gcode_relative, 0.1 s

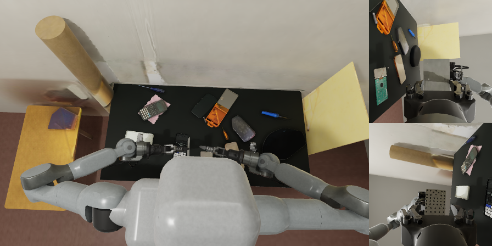R 257 -88 257, 22 96 -15, 12 -18 -98, 77. L 246 -12 242, 8 -99 -11, -7 -12 99, 64. Camera 63 -2 1274, 29 0 -96, 4 -100 1

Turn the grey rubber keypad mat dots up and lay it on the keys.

T1 G91 G1 X-0.5 Y2.6 Z0.1 A0.5 B0.2 C0.1 S76.7
T2 G91 G1 X0.4 Y-1.4 Z2.1 A-2.1 B-0.1 C-0.2 S57.3
